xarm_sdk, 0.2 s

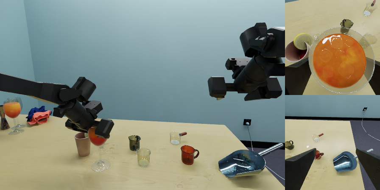R 352 -307 298, 77 -1 -64, -1 -100 0, 85. L 360 169 143, 60 -22 -77, -35 -94 0, 86. Camera -176 -57 413, 97 10 -20, 10 -100 0
right.set_servo_cartesian([352.4, -306.9, 297.9, 179.6, -50.3, -0.5])
right.set_gripper_position(845)
left.set_servo_cartesian([359.7, 168.6, 142.7, -180.0, -39.5, -20.6])
left.set_gripper_position(846)

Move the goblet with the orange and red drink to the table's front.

right.set_servo_cartesian([352.5, -306.9, 297.9, 179.6, -50.3, -0.5])
left.set_servo_cartesian([359.6, 168.6, 142.6, -180.0, -39.5, -20.6])
left.set_gripper_position(826)
